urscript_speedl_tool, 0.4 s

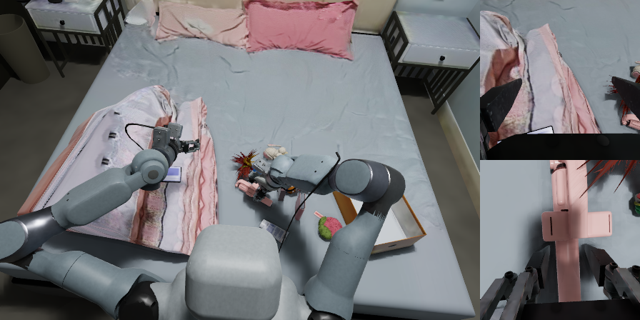R 96 1103 573, -23 96 16, 55 0 84, 46. L -179 829 664, 15 57 81, 98 1 -19, 101. Camera 1115, 2 83 56, 100 -2 0

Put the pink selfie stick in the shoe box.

speedl(in_tool([0.000, -0.001, -0.001, 0.02, -0.01, -0.01]), a=5) # right
rq_move(255) # right
speedl(in_tool([0.000, 0.000, 0.000, 0.00, 0.00, 0.00]), a=5) # left
rq_move(0) # left
